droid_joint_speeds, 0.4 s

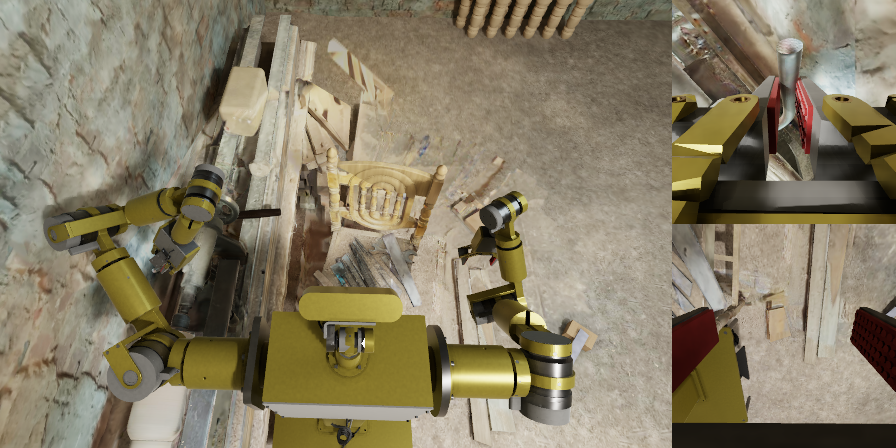R joints -58 84 -109 115 24 -143 -146, 409 -436 288, -1 -2 -100, -2 -100 2, 83. L joints -32 57 153 108 -135 -151 -56, 257 488 534, 2 54 -84, 61 66 44, 11. Camera -151 12 1445, 52 2 -86, 3 -100 -1

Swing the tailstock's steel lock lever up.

[0.00, 0.00, 0.00, 0.00, 0.00, 0.00, 0.00, 0.00, -0.04, 0.01, -0.04, 0.01, 0.12, 0.00, 0.93, 0.92]
